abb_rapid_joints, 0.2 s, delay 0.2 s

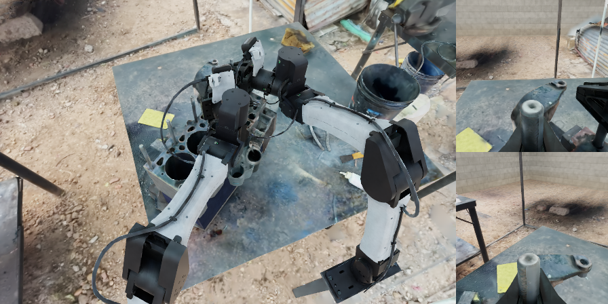R joints 7 115 92 20 -32 -2, 581 -143 298, 77 64 -5, 64 -77 1, 8. L joints -46 136 125 7 -43 -3, 539 -85 297, 100 -5 -5, -5 -100 1, 8. Camera 47 69 773, 50 -20 -84, -37 -93 0
T_ROB_R: MoveAbsJ [7.4,115.1,91.7,20.4,-32.1,-2.2], vmax, fine, tool0;
T_ROB_R: g_MoveTo 8.2;
T_ROB_L: MoveAbsJ [-46.3,135.8,125.2,6.7,-43.1,-3.5], vmax, fine, tool0;
T_ROB_L: g_MoveTo 8.1;

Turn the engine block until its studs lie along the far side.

T_ROB_R: MoveAbsJ [4.7,110.4,88.3,20.7,-35.4,-1.9], vmax, fine, tool0;
T_ROB_R: g_MoveTo 0.0;
T_ROB_L: MoveAbsJ [-48.5,133.9,125.0,7.4,-43.2,-2.9], vmax, fine, tool0;
T_ROB_L: g_MoveTo 0.0;
